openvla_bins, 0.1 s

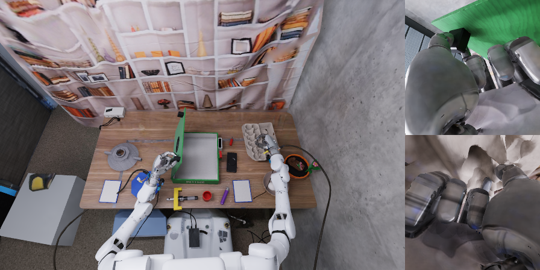R 366 36 1383, -53 6 85, -61 67 -43, 12, tips -45 -153 228, -45 -172 228, -19 -137 132, 1 -142 128, 18 -151 119. L -137 125 1045, 94 -12 -30, 4 -87 49, 16, tips -75 152 219, -76 178 220, -42 139 132, -21 145 131, -2 149 119. Camera 1304, 1 -49 -87

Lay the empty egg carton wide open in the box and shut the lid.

117 128 118 128 124 129 0 128 128 128 128 128 128 128 128 128 128 128 128 128 128 128 128 128 128 128 128 128 0 128 128 128 128 128 128 128 128 128 128 128 128 128 128 128
